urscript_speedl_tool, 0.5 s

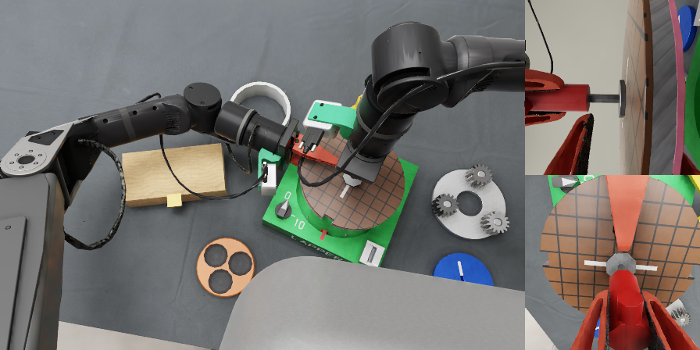R 143 562 204, 3 100 -2, 45 0 89, 22. L 109 622 226, 90 -1 -43, 0 100 -1, 34. Camera 787, 0 95 32, 100 0 0

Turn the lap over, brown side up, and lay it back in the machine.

speedl(in_tool([-0.002, -0.002, 0.003, 0.00, 0.00, 0.00]), a=5) # right
rq_move(228) # right
speedl(in_tool([0.002, -0.005, 0.001, -0.01, 0.00, 0.00]), a=5) # left
rq_move(166) # left
